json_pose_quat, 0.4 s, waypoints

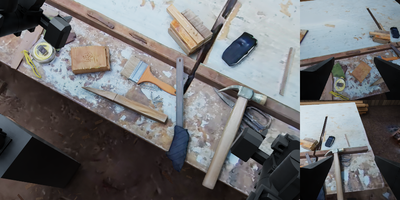R 354 -309 281, 77 1 -64, 0 -100 -1, 86. L 346 289 264, 72 -5 -69, -10 -99 -3, 81. Camera 105 -142 1040, 22 15 -96, 56 -83 0
{"right": {"position": [0.354, -0.309, 0.281], "rotation": [0.006, -0.906, 0.004, -0.423], "gripper": 0.086}, "left": {"position": [0.346, 0.289, 0.264], "rotation": [0.007, 0.918, -0.050, 0.393], "gripper": 0.081}}

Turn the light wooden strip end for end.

{"left": {"position": [0.332, 0.204, 0.202], "rotation": [0.003, 0.921, -0.288, 0.262], "gripper": 0.065}}
